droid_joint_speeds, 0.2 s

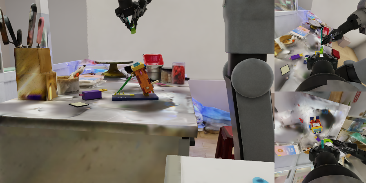R joints -105 -69 78 115 1 10 -37, 474 -6 319, 44 25 -86, -15 97 20, 14. L joints 119 44 -64 -95 -100 19 50, 457 55 304, -5 -78 -63, -90 -24 36, 19. Camera 256 1110 236, 17 -97 -18, -99 -17 0

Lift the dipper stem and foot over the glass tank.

[0.00, 0.00, 0.00, 0.00, 0.00, 0.00, 0.00, 1.00, 0.01, 0.01, -0.01, -0.01, -0.01, 0.00, -0.02, 1.00]
